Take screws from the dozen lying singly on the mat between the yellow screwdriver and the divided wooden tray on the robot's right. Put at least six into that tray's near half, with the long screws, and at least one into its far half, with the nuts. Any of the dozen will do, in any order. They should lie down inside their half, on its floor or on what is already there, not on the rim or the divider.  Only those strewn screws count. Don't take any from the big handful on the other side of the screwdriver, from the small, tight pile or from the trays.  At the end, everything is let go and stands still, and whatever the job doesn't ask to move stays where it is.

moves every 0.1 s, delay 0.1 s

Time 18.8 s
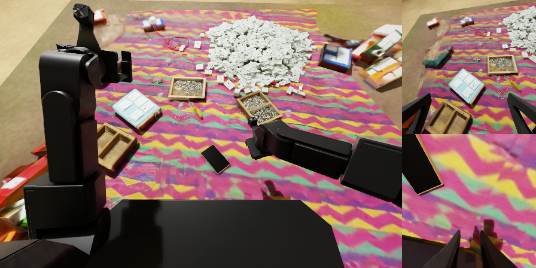C560 R554656316500600500596500526025e609575276 L443578350491555583599515501100e432602251

B520498502
B520498502
B520498502
B520498501
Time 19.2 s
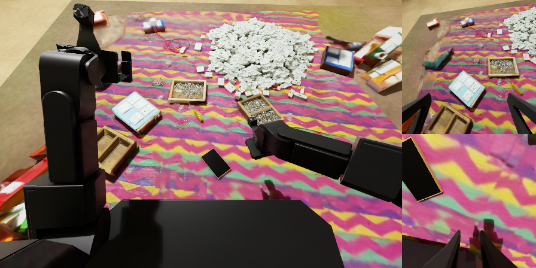C560 R548655315500600500597500526025e603574275 L438577350491555583599515501100e426600250

B520499501
B520499501
B520499502
B520498502
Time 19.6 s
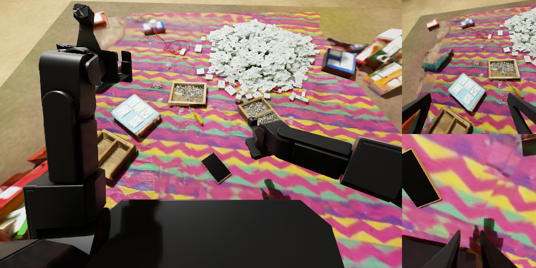C560 R547652316500600500596500528025e604572277 L436574349489555583599515503100e427598249

B520498502
B520498502
B520498501
B520499501
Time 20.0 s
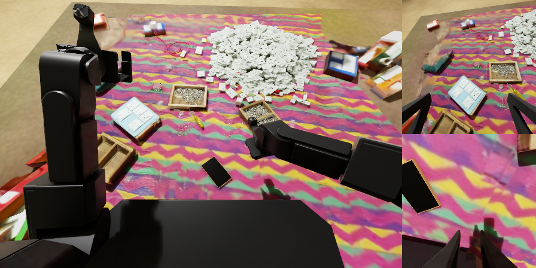C561 R548656316500600500597500526025e604575276 L438578350491555583599515501100e426601251

B520499502
B520499502
B520499502
B520499502
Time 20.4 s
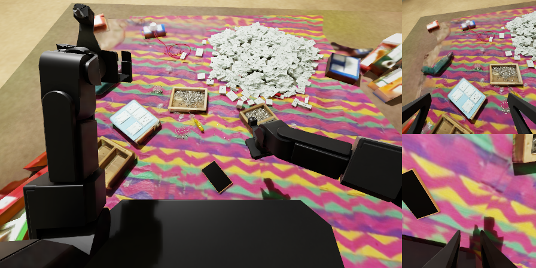C561 R551655314500600500597500526025e606574274 L440577349491555583599515501100e429600249

B520498501
B520498501
B520499502
B520499502
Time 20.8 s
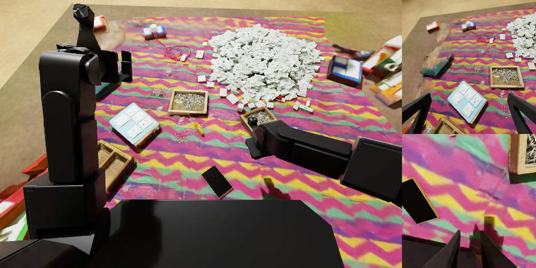C562 R548661313500600500597500525025e604580272 L438583348491555583599515501100e426606248

B520499502
B519499502
B519499501
B519499501
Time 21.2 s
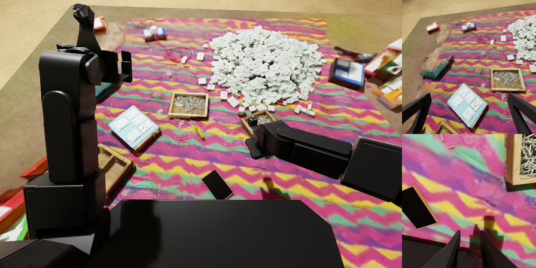C561 R551657315500600500596500527025e607576275 L441579349490555583599515502100e429603249

B520499502
B520499502
B520499502
B520499501
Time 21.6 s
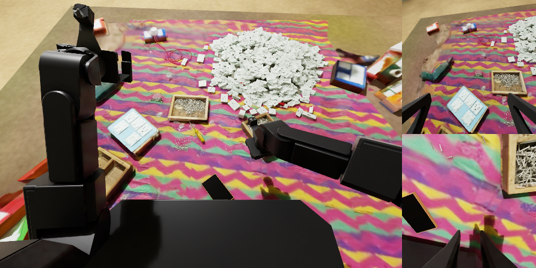C560 R548654312500600500596500526025e604573272 L438576346491555583599515502100e427599246

B520499501
B520499502
B520499502
B520499502
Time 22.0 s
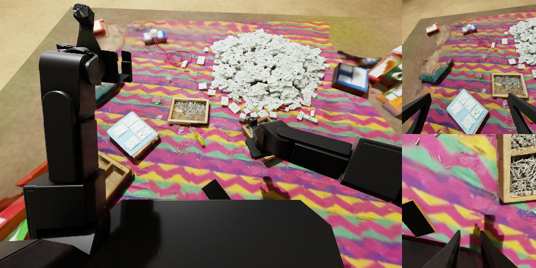C561 R550656316500600500597500526025e606575276 L440578351491555583599515501100e428601251

B520499502
B520499502
B520499501
B520499501
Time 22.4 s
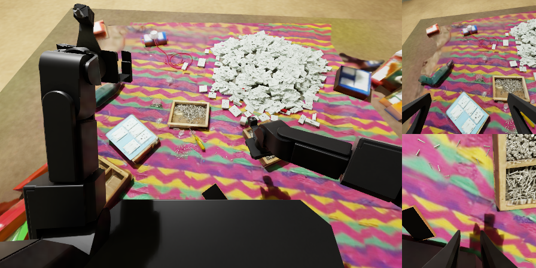C561 R549657315500600500597500526025e604576274 L439579350491555583599515501100e427602250

B520499501
B520499502
B520499502
B520499502
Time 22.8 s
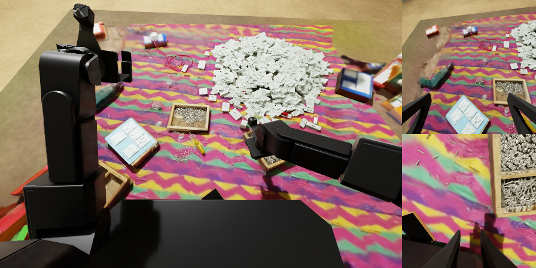C561 R550658314500600500597500526025e606577274 L440580348491555583599515501100e428603249

B520500502
B520500502
B520500502
B520500501
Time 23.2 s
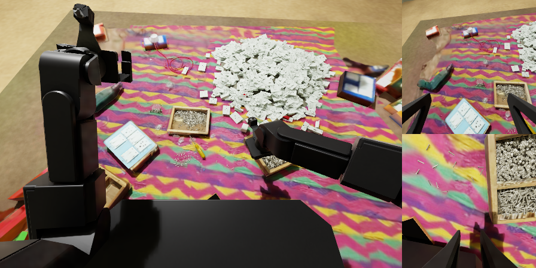C561 R550655316500600500597500526025e605574276 L439577351491555583599515501100e428601251

B520500501
B520500502
B520499502
B520499502
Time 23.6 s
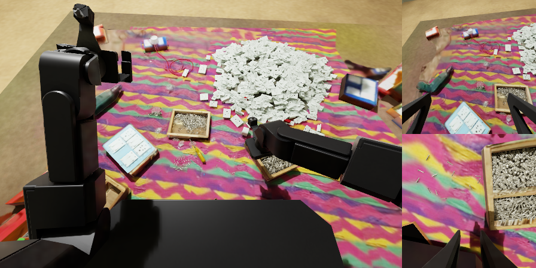C561 R550656315500600500596500526025e606575276 L440578350491555583599515502100e428602250

B520499501
B520500501
B520500501
B520500502
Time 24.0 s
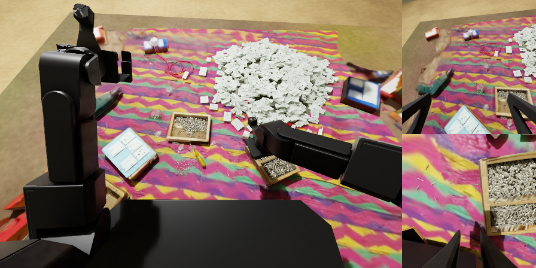C561 R548655314500600500597500524025e602574273 L438577351492555583599515499100e424601252

B520500502
B515500501
B510500501
B505500501
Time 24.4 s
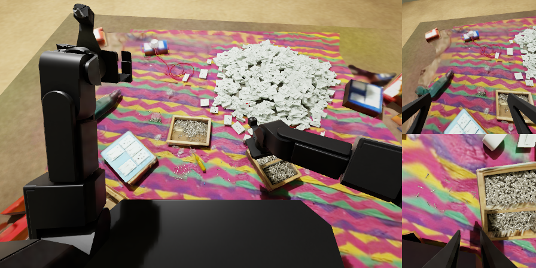C560 R549654314500600500597500526025e605573274 L439576349491555583599515501100e427599249

hold
hold
hold
R498503501500495500500
R495505501500490500500
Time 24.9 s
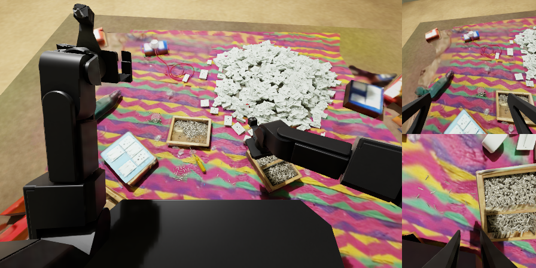C560 R549654314499600500596501527025e605573274 L439576348491555583599515501100e427599249

R493509502500486499500
R494511508501484499500
R488512513502483499500
R485514513502483499500
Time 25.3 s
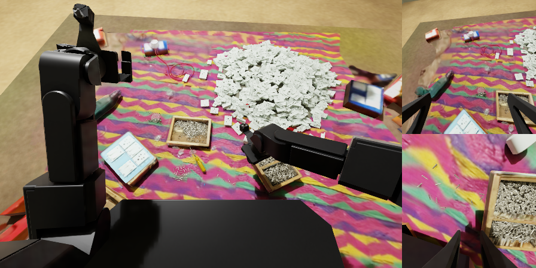C560 R545658312498600497588503547025e603573276 L439576348491555583599515501100e427599249

R484517511502483499500
R487518511502483498500
R489518511502483498500
R490518512502483498500
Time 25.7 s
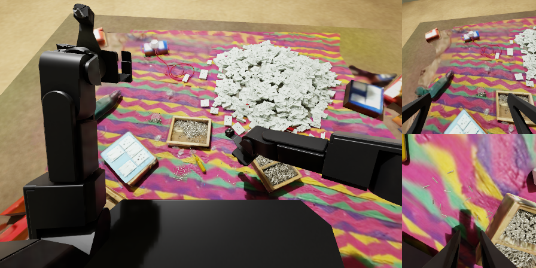C560 R538665313498600498573503568025e595573282 L439576348491555583599515501100e427599249

R491518512501483498500
R492519512501484498500
R497511511502491497500
R500511510502492497500
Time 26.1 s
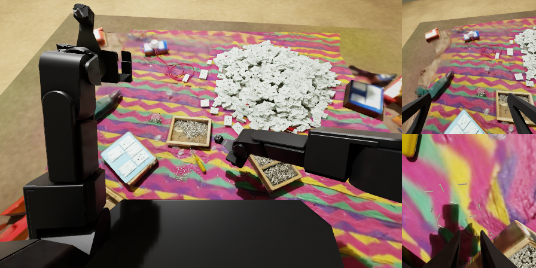C560 R533672315497600498556504583025e587574286 L439576348491555583599515501100e427599249

R499512509502489499500
R500512509502491498500
R500506508502494498500
R502505508501494498500
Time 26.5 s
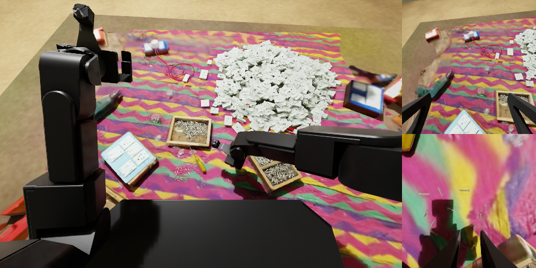C560 R532677315499600498544502590025e581575288 L439576348491555583599515501100e427599249

R502506508501493499500
R501506509502494499500
R501505508502494499500
R501505507502494499500
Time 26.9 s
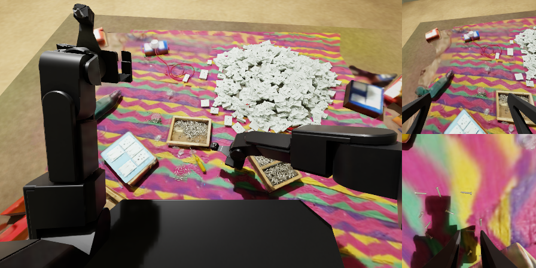C560 R532680315498600498538503593025e578575289 L439576348491555583599515501100e427599249

R501504508502494498500
R501502508502496498500
R500499508
R500498508
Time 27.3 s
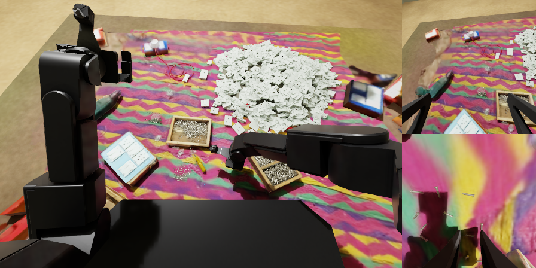C560 R532682315499600498531502595025e575575290 L439576348491555583599515501100e427599249

R501498507
R501498508
R500497508
R499498506
R498499502
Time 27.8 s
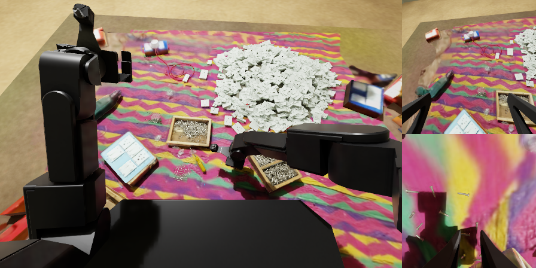C560 R533682317500600499531500595025e575575290 L439576348491555583599515501100e427599249

hold
hold
hold
R500503500
R500505501
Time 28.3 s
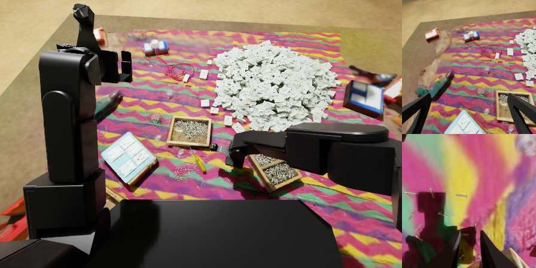C560 R532682317500600500531500595025e575574290 L439576348491555583599515501100e427599249

R500506502
R500507502
R501507501
R501507501
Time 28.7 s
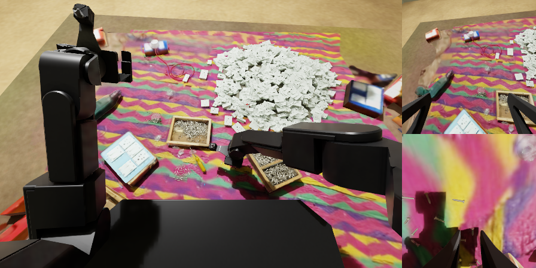C560 R531683318499600500530500595025e573575291 L439576348491555583599515501100e427599249

R502507499
R502507498
R502507496
R502507495
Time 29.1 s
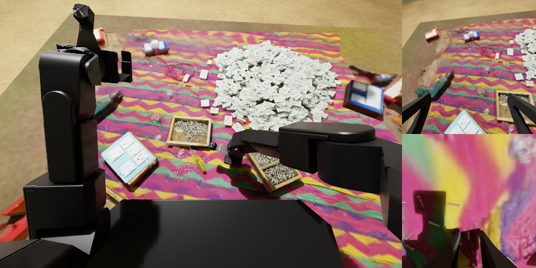C560 R531684320500600501530499595025e570575291 L439576348491555583599515501100e427599249

R501506495
R501505496
R501504496
R501503496
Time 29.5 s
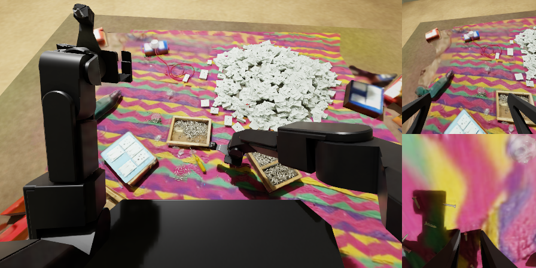C560 R532685321500600501531499595025e569575291 L439576348491555583599515501100e427599249

R501503495
R501503495
R501503496
R500503496
R501503497
R501503497
R501502497
R500502497
R500501498
hold
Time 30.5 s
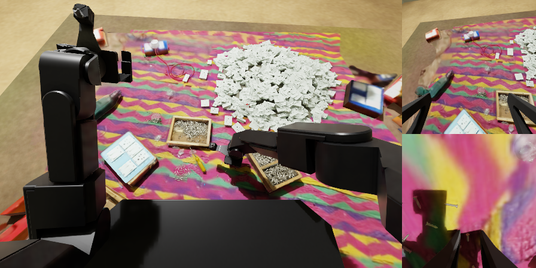C560 R532685320500600501530499595025e569575291 L439576348491555583599515501100e427599249

hold
hold
R500502500
R500502500
R500502500
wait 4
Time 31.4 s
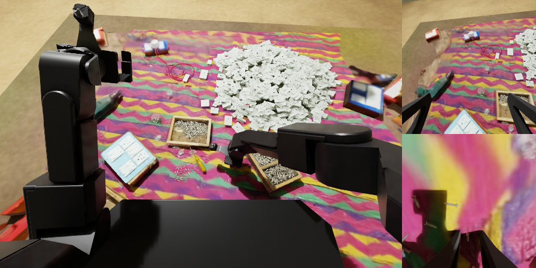C560 R532686320500600500531500595025e569576291 L439576348491555583599515501100e427599249

R499502500
R499503500
R499503500
R499502500
R499503499
R499503499
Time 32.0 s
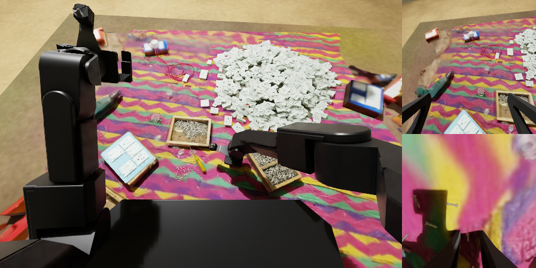C560 R532686320500600500530500595025e569576291 L439576348491555583599515501100e427599249

R499503499
R499503499
R499503499
R499503499
R499503499
R499502499
R499502499
R499503499
R499503499
R499500498
R498498498
R498499498
R498501498
R498502499
R500502499
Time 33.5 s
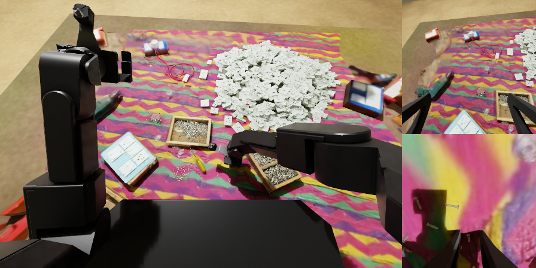C560 R531686320500600500530500595025e569576291 L439576348491555583599515501100e427599249

R501502500500500500476
R500501499499500500476
R501501499500501500490
R501501500
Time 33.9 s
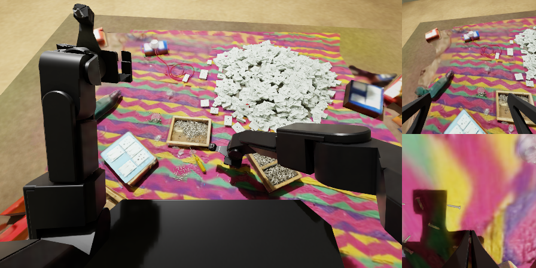C560 R531686319500600500530500595003e569576291 L439576348491555583599515501100e427599249

R501501499
R500501499
R500496499
R500491499
